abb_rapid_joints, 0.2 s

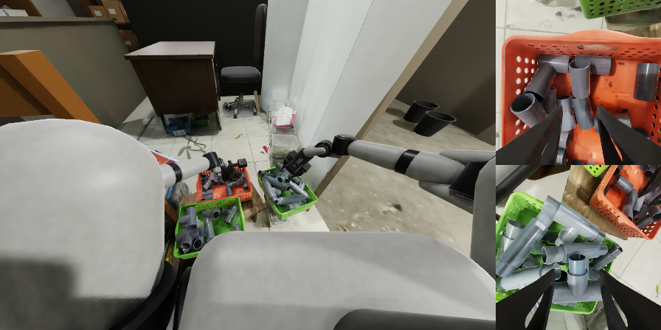R joints -43 53 -53 -95 -18 -25 -59, 485 -127 210, -1 42 -91, 67 68 31, 50. L joints -38 35 -58 -79 6 27 -36, 550 134 92, 23 -33 -92, -95 -27 -15, 39. Torso joints 200. Base. Camera 64 60 700, 69 -1 -72, 0 -100 1
T_ROB_R: MoveAbsJ [-42.7,52.9,-53.1,-94.8,-17.8,-25.3,-58.5], vmax, fine, tool0;
T_ROB_R: g_MoveTo 50.5;
T_ROB_L: MoveAbsJ [-38.2,35.1,-57.8,-78.5,6.2,26.6,-35.6], vmax, fine, tool0;
T_ROB_L: g_MoveTo 39.4;
Set_torso [200.0];
Set_base [0.0,0.0,0.0];

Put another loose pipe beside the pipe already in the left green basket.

T_ROB_R: g_MoveTo 51.7;
T_ROB_L: MoveAbsJ [-37.9,34.1,-57.3,-77.1,5.8,26.6,-35.6], vmax, fine, tool0;
T_ROB_L: g_MoveTo 39.7;
